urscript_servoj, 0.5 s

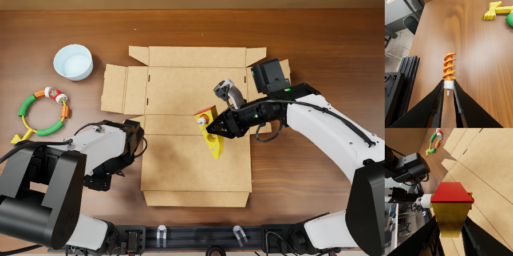R joints 17 97 59 -37 -48 -15, 277 -27 132, -7 77 -63, 60 -47 -64, 32. L joints -13 99 38 -59 -40 -110, 155 322 50, -22 71 -67, 96 3 -28, 17. Camera 65 30 788, 30 0 -95, -1 -100 0
servoj([0.2960, 1.6947, 1.0364, -0.6391, -0.8420, -0.2621]) # right
rq_move(168) # right
servoj([-0.2197, 1.7324, 0.6697, -1.0327, -0.6911, -1.9242]) # left
rq_move(207) # left

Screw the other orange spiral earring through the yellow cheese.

servoj([0.2344, 1.6478, 0.7303, 0.1092, -0.9654, 0.2671]) # right
rq_move(201) # right
servoj([-0.2404, 1.4718, 0.8033, -1.1499, -0.3972, -1.7437]) # left
rq_move(245) # left
